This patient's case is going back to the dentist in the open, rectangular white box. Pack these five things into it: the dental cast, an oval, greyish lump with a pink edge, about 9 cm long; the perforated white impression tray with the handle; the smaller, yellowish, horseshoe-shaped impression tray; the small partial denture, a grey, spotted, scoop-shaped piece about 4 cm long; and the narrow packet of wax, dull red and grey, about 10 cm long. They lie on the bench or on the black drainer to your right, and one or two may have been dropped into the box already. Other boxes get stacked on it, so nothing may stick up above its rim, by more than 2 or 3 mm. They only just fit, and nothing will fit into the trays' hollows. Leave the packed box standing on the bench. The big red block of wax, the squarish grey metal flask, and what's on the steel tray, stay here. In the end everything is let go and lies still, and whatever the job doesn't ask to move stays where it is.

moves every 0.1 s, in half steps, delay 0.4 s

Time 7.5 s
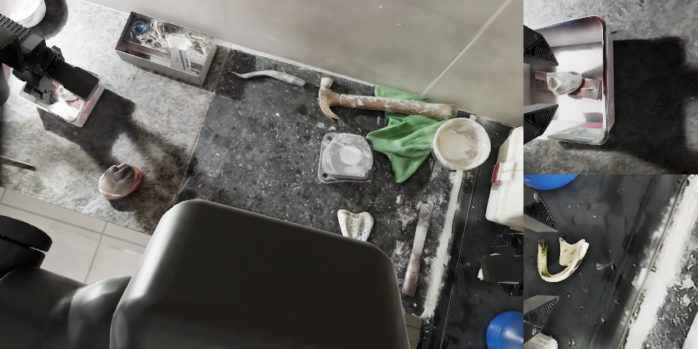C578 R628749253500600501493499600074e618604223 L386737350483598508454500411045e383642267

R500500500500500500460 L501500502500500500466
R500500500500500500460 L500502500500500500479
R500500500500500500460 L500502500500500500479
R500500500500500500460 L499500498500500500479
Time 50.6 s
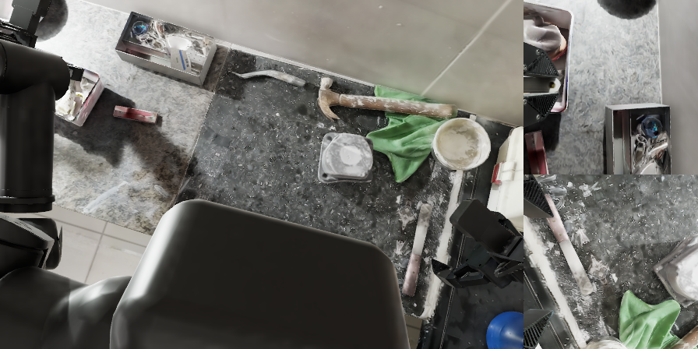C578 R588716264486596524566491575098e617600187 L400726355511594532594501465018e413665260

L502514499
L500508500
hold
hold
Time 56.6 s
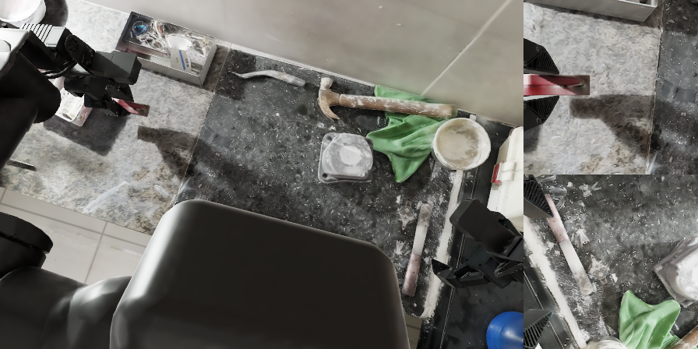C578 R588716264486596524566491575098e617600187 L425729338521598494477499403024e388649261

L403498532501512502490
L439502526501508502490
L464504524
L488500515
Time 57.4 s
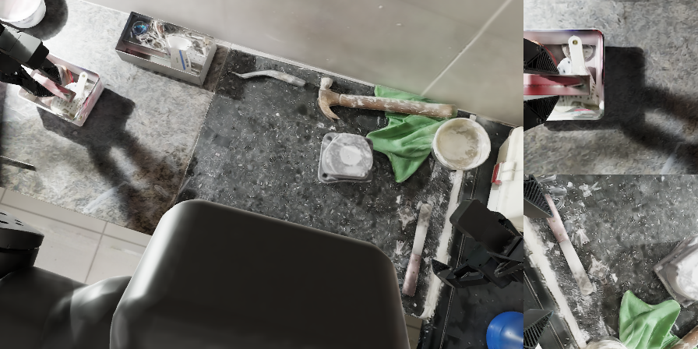C578 R588716264486596524566491575098e617600187 L387726347518598490456499410024e384635278

hold
L498508501
L497518499501496497490
L497522499
L499524498
L501518502
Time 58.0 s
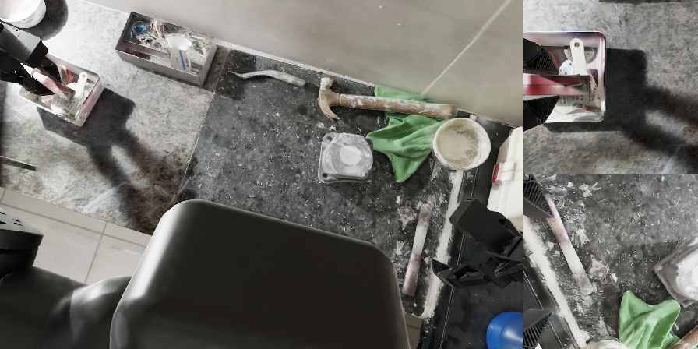C578 R588716264486596524566491575098e617600187 L387726347518598490456499410024e384635279

L503514503
L501506504
hold
hold
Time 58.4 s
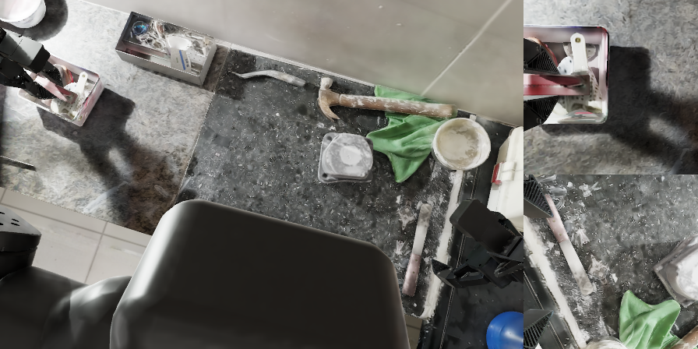C578 R588716264486596524566491575098e617600187 L387731347519598491458500409024e386636281

hold
hold
L500500500500500500514
L500500500500500500509
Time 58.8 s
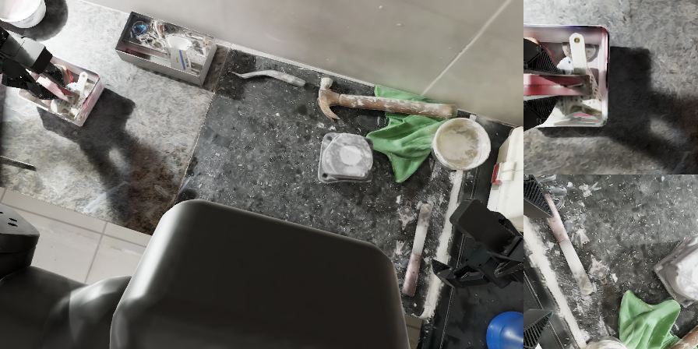C578 R588716264486596524566491575098e617600187 L387732347519598491458500409024e387637282

L500500500500500500507
hold
hold
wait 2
L500488500
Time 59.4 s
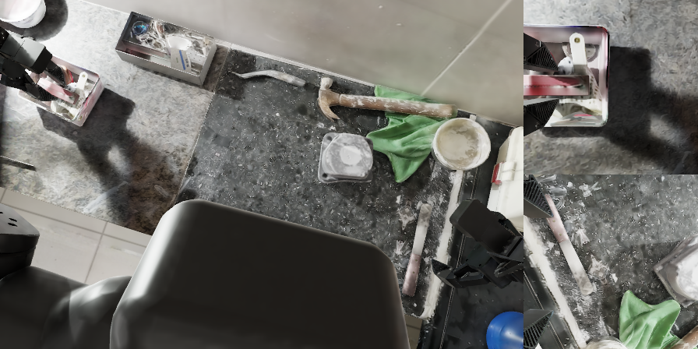C578 R588716264486596524566491575098e617600187 L387732347519598491458500409032e387636282

L500474500
L496450495503500501508
L495436487504500501508
L495442468510500499530
L495456455513498495526
L495472438515498495540
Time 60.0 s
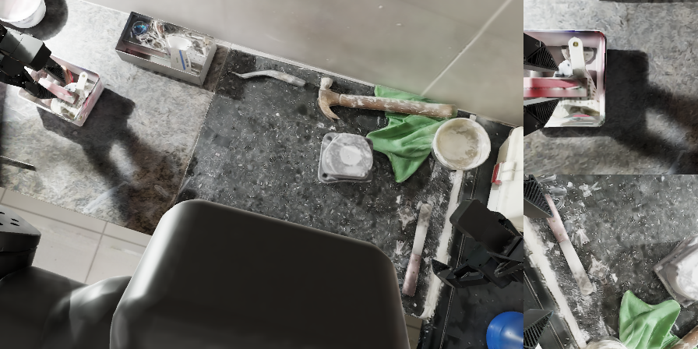C578 R588716264486596524566491575098e617600187 L388726348520598492458502409034e383635277

L496482436517498494538
L496504446509498497533
L494522466504498499518
L500514487502500499507
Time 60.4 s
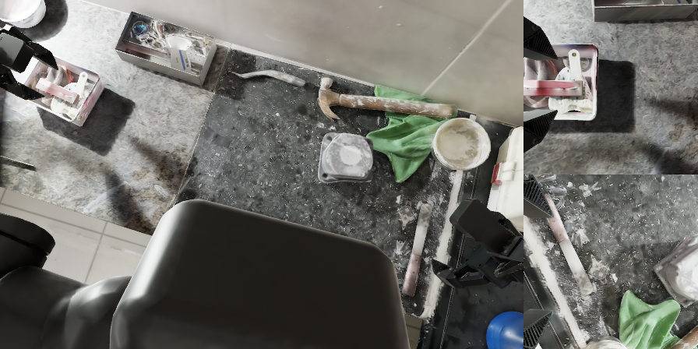C578 R588716264486596524566491575098e617600187 L389716345524597503459513410063e375631265

L501504496
hold
hold
hold
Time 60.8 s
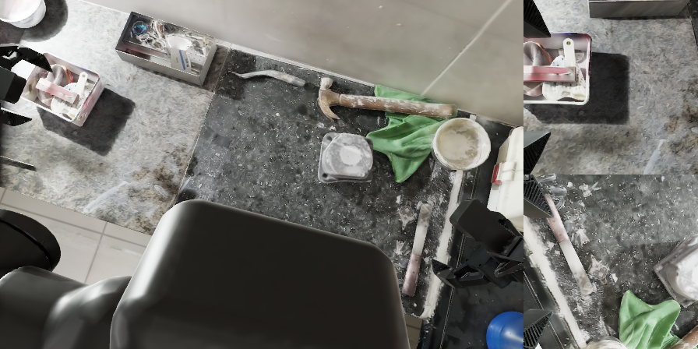C578 R588716264486596524566491575098e617600187 L389716337526596510460520410100e372631252

hold
hold
hold
hold
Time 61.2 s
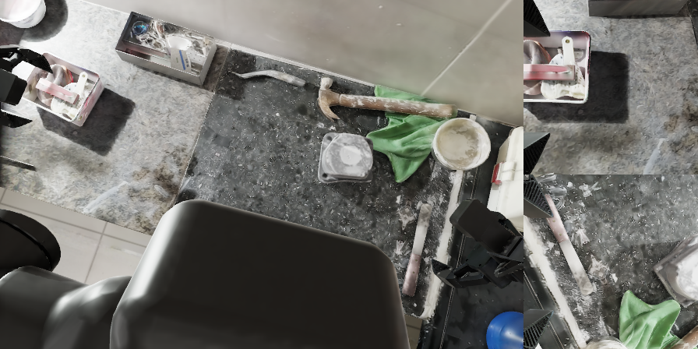C578 R588716264486596524566491575098e617600187 L389717337526596510460520410100e372632252

hold
hold
hold
hold
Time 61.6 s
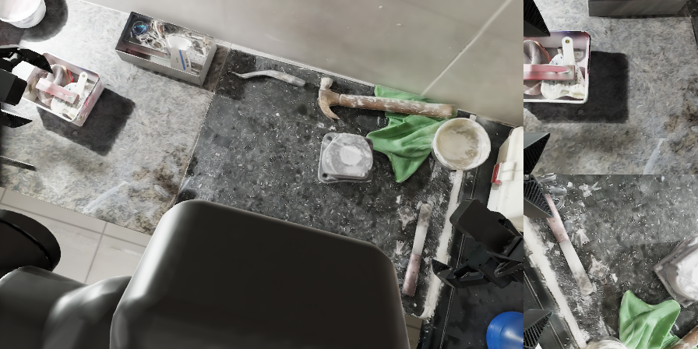C578 R588716264486596524566491575098e617600187 L389716337526596510460520410100e372632252

hold
hold
hold
hold
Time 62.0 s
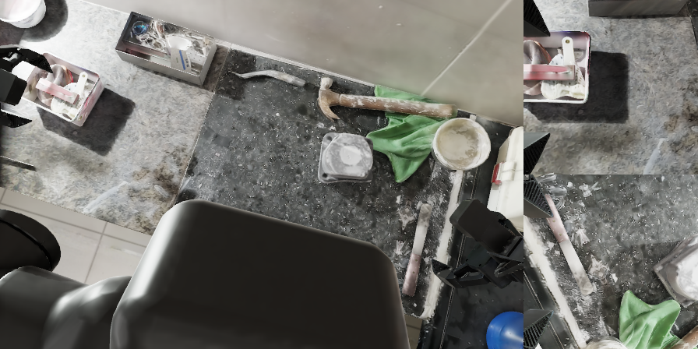C578 R588716264486596524566491575098e617600187 L389716337526596510460520410100e372632252

done
